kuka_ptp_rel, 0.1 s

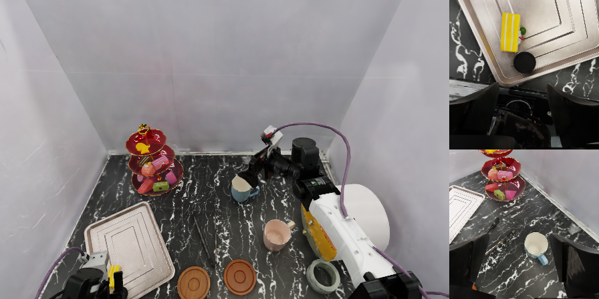R joints 12 88 81 -9 -40 -10, 424 -114 311, 60 77 -22, 79 -62 -1, 94. L joints -16 19 34 -73 -14 -22, 94 306 92, 56 9 -82, 17 -98 1, 72. Camera -52 -33 857, 70 0 -71, 0 -100 0

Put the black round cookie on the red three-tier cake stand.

R: GRIP(94.0)
L: PTP_REL {A1 3.42, A2 0.92, A3 -3.14, A4 4.62, A5 1.75, A6 2.79}
L: GRIP(71.7)
